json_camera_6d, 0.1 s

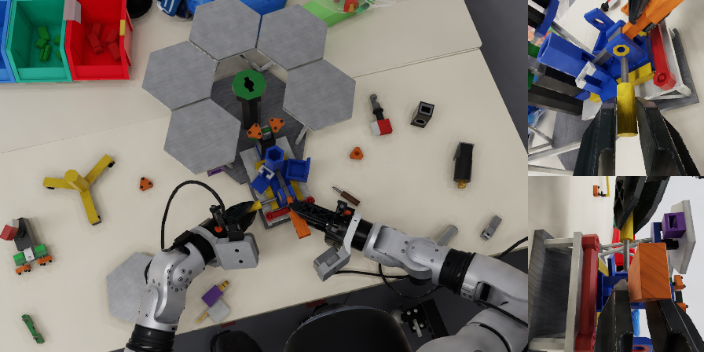R 52 54 875, -91 -35 23, -6 -43 -90, 10. L -23 55 878, 66 -50 56, 25 85 46, 13. Camera 929, 0 -31 -95
{"right": {"position": [0.052, 0.054, 0.875], "rotation": [-0.416, 0.832, -0.368, -0.058, -0.428, -0.902], "gripper": 0.010}, "left": {"position": [-0.023, 0.055, 0.878], "rotation": [0.712, 0.164, -0.683, 0.250, 0.850, 0.464], "gripper": 0.013}}

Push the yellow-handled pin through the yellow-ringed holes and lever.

{"right": {"position": [0.052, 0.053, 0.875], "rotation": [-0.414, 0.833, -0.367, -0.059, -0.427, -0.902], "gripper": 0.000}, "left": {"position": [-0.021, 0.053, 0.876], "rotation": [0.704, 0.168, -0.690, 0.258, 0.844, 0.469], "gripper": 0.000}}
